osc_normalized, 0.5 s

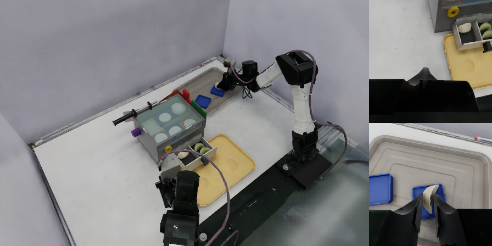R 526 -339 54, 89 30 -34, 32 -95 -1, 21. L 166 241 165, 85 -18 -49, -20 -98 0, 0. Camera -154 415 903, 52 -39 -76, -61 -80 0

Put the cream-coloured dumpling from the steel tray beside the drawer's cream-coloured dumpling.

[-0.236, 0.201, 0.125, -0.071, 0.060, 0.260, 0.66, 0.000, 0.000, 0.000, 0.000, 0.000, 0.000, 1.00]
